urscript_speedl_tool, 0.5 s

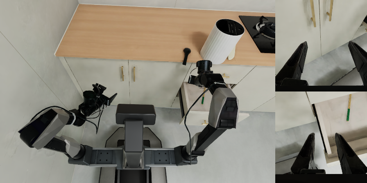R 375 716 535, 17 82 54, 96 -1 -29, 39. L -143 725 461, 48 34 81, 86 -1 -51, 74. Camera 836, 2 84 54, 100 -3 0

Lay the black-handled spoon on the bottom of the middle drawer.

speedl(in_tool([0.128, -0.138, -0.169, 0.02, 0.35, -0.03]), a=5) # right
rq_move(160) # right
speedl(in_tool([0.000, 0.000, 0.000, 0.00, 0.00, 0.00]), a=5) # left
rq_move(74) # left
